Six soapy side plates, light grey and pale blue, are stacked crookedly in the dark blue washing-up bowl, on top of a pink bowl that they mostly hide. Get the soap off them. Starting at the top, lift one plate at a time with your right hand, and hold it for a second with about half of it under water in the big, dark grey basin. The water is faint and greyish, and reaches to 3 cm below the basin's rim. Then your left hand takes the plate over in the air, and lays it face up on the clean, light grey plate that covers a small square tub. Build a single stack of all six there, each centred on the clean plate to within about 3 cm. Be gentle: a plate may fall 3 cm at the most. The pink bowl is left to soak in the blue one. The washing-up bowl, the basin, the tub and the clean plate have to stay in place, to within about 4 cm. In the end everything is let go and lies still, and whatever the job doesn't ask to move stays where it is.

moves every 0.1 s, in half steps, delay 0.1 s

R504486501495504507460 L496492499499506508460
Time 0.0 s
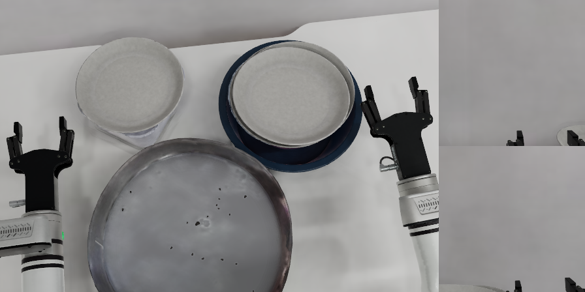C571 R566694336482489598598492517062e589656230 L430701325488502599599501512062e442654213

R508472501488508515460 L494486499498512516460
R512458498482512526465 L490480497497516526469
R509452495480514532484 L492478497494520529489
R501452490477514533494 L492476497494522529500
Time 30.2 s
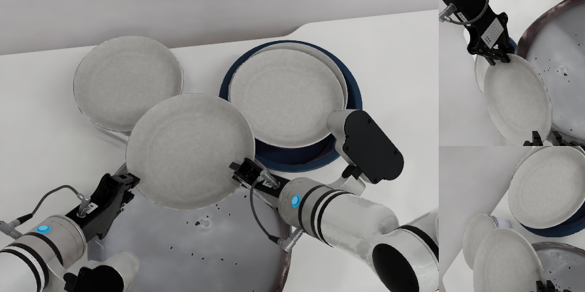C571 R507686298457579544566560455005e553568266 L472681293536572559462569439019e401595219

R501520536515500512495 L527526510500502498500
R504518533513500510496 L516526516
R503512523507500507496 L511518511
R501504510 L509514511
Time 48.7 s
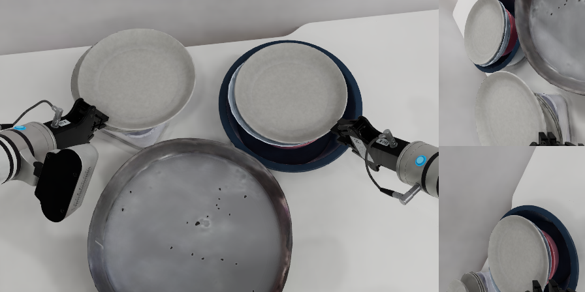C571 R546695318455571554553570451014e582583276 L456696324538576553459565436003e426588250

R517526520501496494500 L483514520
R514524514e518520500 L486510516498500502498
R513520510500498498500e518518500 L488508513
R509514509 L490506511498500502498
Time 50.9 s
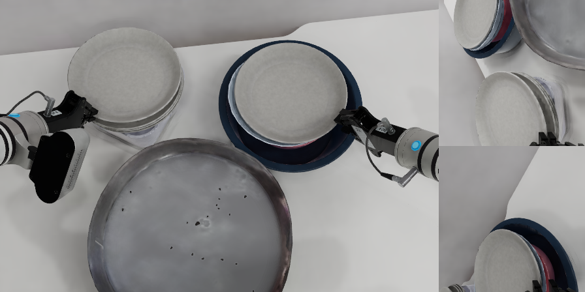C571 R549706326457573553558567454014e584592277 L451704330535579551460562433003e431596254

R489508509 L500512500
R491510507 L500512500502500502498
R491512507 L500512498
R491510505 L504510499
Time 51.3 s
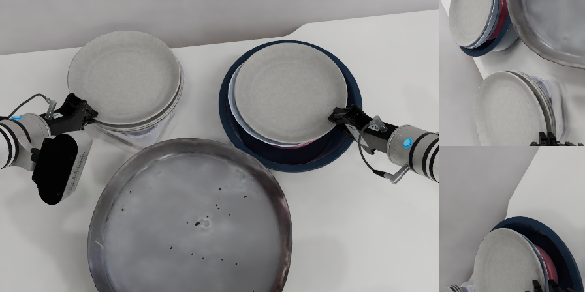C571 R547708327457573553558567455014e583594277 L450706330534579551459561433003e431598254

R496504501 L502506498
hold
hold
hold
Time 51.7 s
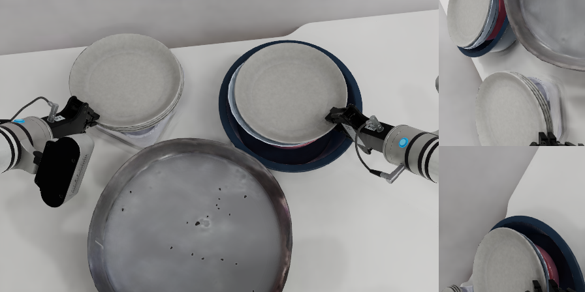C571 R546709327457573553558567455014e582595277 L451707329534579551459561432003e431599254

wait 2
R500502500500500500485 L500498502500500500514
R500502498500500500485 L500498500500500500509
R500500500500500500493 L492480487498500500506
R500498500 L485464476
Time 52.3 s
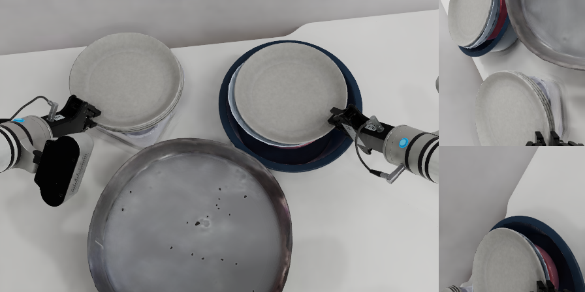C571 R546709327457573553558568454004e582594277 L451706329534579551459561432013e431597254

R500454500 L479426473
R500408498 L482398471
R497428506 L490428487
R498476502 L497476494
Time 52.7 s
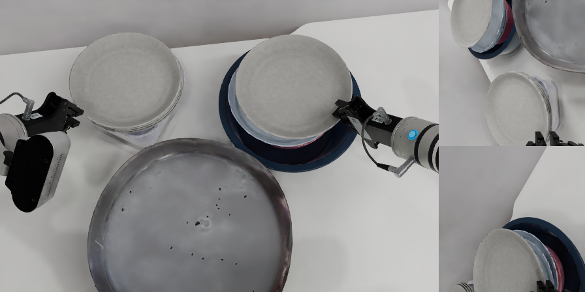C571 R546699327457573553558568454004e583586277 L447692324534579551459561432012e427584251

R503502496 L501502492
hold
hold
hold
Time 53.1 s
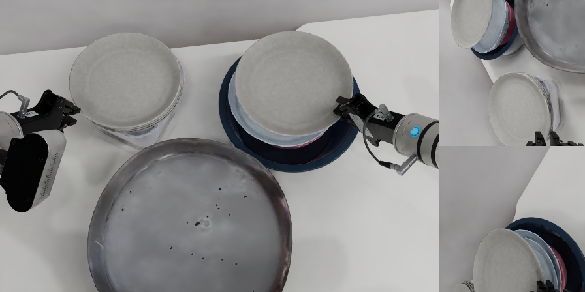C571 R546697327457573553558567454004e583583276 L447690324534579551459561432012e427581250

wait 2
R484484482494500501496
R469470462486500500496
R456460450484498500496
R456460448484498500496
R457464446484500500496
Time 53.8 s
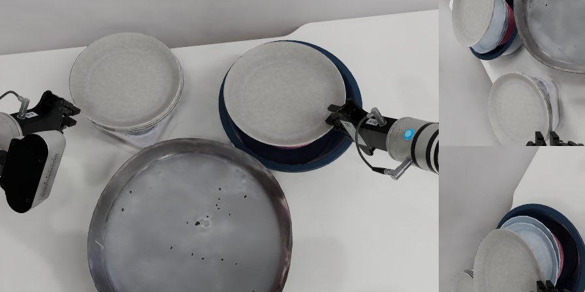C571 R541692320457578546558563448004e580575274 L447690323534579551459561432012e427581250

R472476468490500501496
R470476466488498500496e500468486
R468472455484500500496
R451464447484498500496
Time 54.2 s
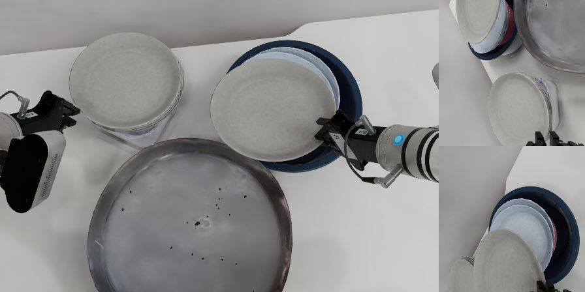C571 R535687312457582538558557442004e579567271 L447690323534579551459561432012e427581250

R469478464490498501496
R469480462490498501496
R464478451484500500496
R449470443482498500496
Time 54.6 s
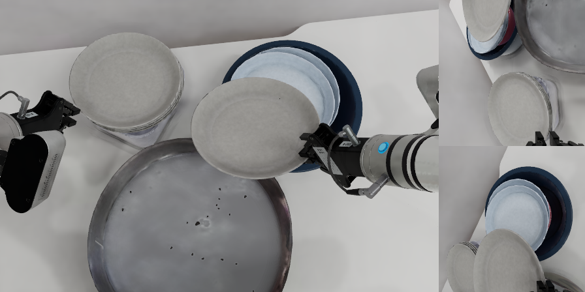C571 R529682303457585530558551437004e578561267 L447690323534579551459561432012e427581250

R467480463488498500496
R467488459486498500496
R462492449480500499496
R449486441478500499496
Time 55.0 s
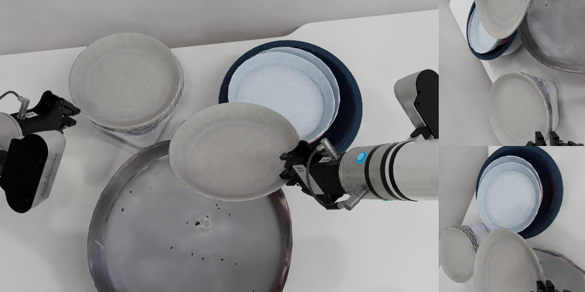C571 R521678294457588520558544432004e579558265 L447690323534579551459561432012e427581250

R467490463486500500496
R467508463484498500496
R462524453476500499496
R453528443472498500496
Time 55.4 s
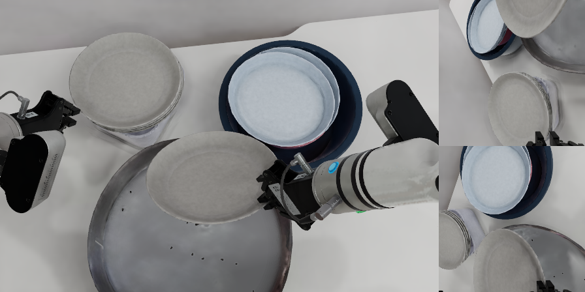C571 R514678285458590509558534426004e579560267 L447690323534579551459561432012e427581250

R461542457476498501496
R472558470476500501496
R479564473478500499496
R484542482484502500496
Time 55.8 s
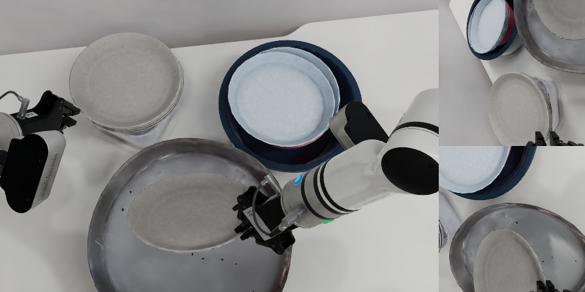C571 R507688278458590493559521422004e577572273 L447690323534579551459561432012e427581250

R489536489490500501496
R494536497492500501496
R497536496490500499496
R495528495492500499496
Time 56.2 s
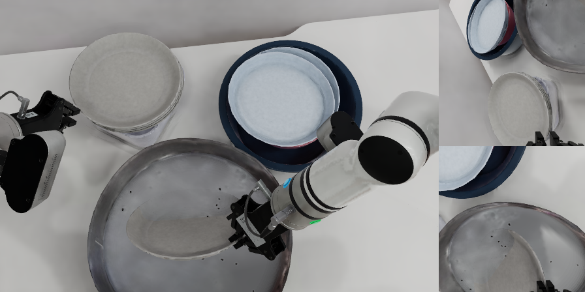C571 R506695276458590487559516421004e576581276 L447690323534579551459561432012e427581250

R495522495
R497518496496500501496
R497516496
R497514496496500501496
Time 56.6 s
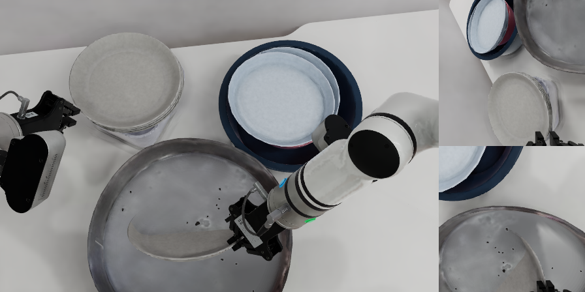C571 R505700276458589484559513420004e576588277 L447690323534579551459561432012e427581250

R497514496494500499496
R496514497
R497508496
R497504494
